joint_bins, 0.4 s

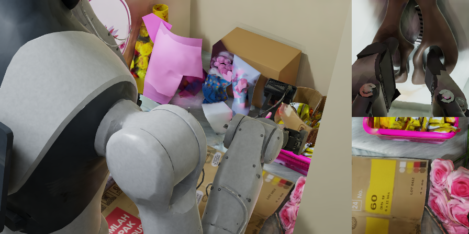R joints -89 -70 88 -126 -72 6 60, 459 -242 260, 81 12 -58, 14 -99 -1, 120. L joints -9 -78 71 -81 -76 20 -13, 362 243 21, 0 10 -100, 4 -99 -10, 23. Camera -407 -591 1096, 60 46 -66, 61 -79 0

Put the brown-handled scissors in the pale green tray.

128 128 128 128 128 128 128 253 128 128 128 128 128 128 128 27
